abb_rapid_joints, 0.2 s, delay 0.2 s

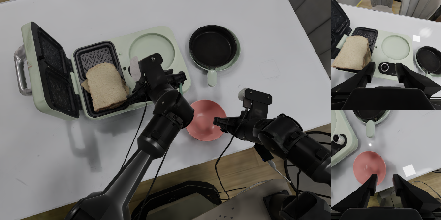R joints 17 74 -43 -4 44 51, 256 -214 107, 32 5 -95, -47 -86 -21, 36. L joints -51 125 -112 39 61 -72, 436 -27 151, 66 9 -74, 17 -99 2, 48. Camera 175 12 763, 26 -8 -96, -29 -96 1
T_ROB_R: MoveAbsJ [17.5,73.8,-42.9,-4.1,43.7,51.4], vmax, fine, tool0;
T_ROB_R: g_MoveTo 35.6;
T_ROB_L: MoveAbsJ [-50.9,125.2,-112.0,38.8,60.8,-72.0], vmax, fine, tool0;
T_ROB_L: g_MoveTo 47.9;

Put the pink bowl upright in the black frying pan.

T_ROB_R: MoveAbsJ [16.9,79.3,-39.8,-4.5,35.1,51.6], vmax, fine, tool0;
T_ROB_R: g_MoveTo 26.3;
T_ROB_L: MoveAbsJ [-49.2,129.6,-114.4,34.6,60.1,-69.1], vmax, fine, tool0;
T_ROB_L: g_MoveTo 48.1;
